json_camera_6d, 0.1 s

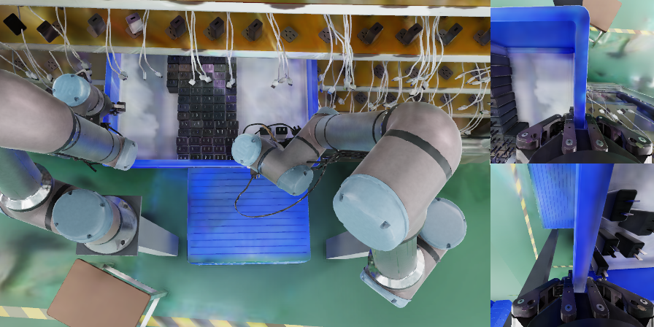R 166 4 1342, 54 13 83, -1 -99 15, 19. L -399 -154 1369, 2 5 100, -100 0 2, 18. Camera 1151, 0 -23 -97
{"right": {"position": [0.166, 0.004, 1.342], "rotation": [-0.841, 0.091, 0.533, -0.008, -0.988, 0.155], "gripper": 0.019}, "left": {"position": [-0.399, -0.154, 1.369], "rotation": [-0.001, 0.999, -0.046, -1.000, 0.000, 0.016], "gripper": 0.018}}

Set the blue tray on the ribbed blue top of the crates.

{"right": {"position": [0.189, 0.030, 1.334], "rotation": [-0.840, 0.078, 0.536, 0.006, -0.988, 0.154], "gripper": 0.000}, "left": {"position": [-0.375, -0.138, 1.363], "rotation": [-0.018, 0.994, -0.109, -1.000, -0.017, 0.016], "gripper": 0.000}}
